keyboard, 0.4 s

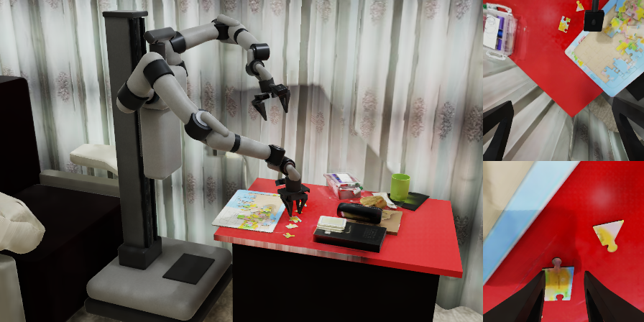R 193 808 1672, 7 100 -2, 92 -6 40, 34. L 129 489 1861, 29 95 -12, -87 21 -44, 89. Camera 830, 0 34 94, 100 0 0

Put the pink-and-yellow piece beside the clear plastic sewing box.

R> a55 r23 w2 k1 q25 j1
